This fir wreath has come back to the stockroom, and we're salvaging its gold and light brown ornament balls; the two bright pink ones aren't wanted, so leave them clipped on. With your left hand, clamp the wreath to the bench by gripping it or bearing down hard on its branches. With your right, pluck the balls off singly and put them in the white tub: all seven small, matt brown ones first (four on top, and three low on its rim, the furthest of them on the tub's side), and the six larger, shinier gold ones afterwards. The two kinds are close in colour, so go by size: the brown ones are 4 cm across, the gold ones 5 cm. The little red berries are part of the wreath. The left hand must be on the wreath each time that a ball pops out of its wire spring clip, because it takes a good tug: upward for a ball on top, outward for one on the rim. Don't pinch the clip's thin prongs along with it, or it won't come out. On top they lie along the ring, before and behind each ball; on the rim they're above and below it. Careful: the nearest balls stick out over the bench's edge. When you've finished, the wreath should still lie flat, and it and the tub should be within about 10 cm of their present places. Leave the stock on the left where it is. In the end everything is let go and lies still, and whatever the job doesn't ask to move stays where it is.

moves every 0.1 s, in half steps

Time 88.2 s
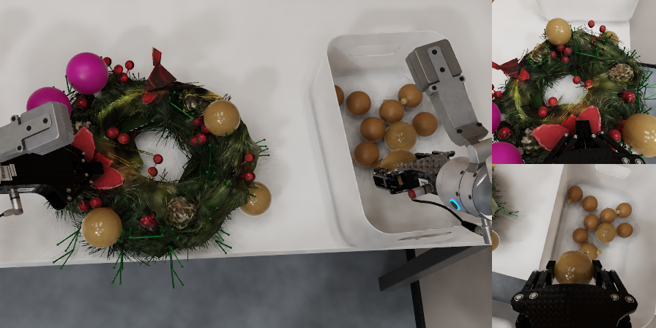C567 R581678326495590544408512464048e616620224 L489692324577557529533503406001e426635228

R558492519497498494490 L476546482491496508506
R524496510e507468507 L476546482491496508506
R513496504e506478503 L476546482491498508506
R506496503 L476546482489498508506
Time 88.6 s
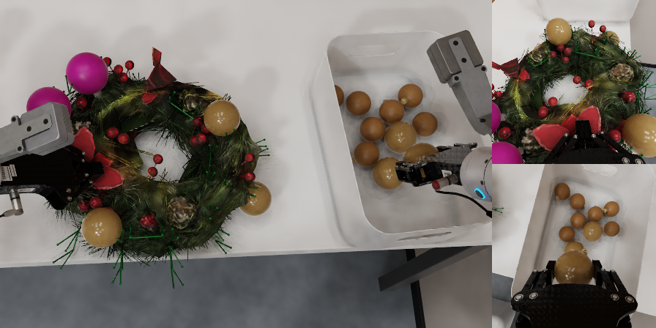C567 R588677329497590542408514462048e618614226 L489692324577557529533503406001e426635228

L476546482489498508506
L476546484491498508505
L476546484491496508505
L476546482491496508506
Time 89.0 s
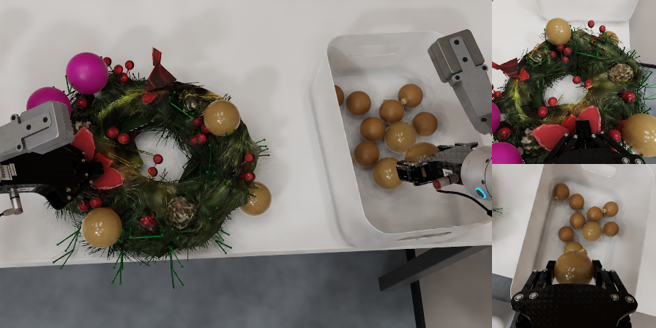C567 R588677329497590543408514463048e618614226 L489692324577557528533503406001e427635228

L476546482491496508506
L476548482491498508506
L476548482491498508506
L476546482491498508506
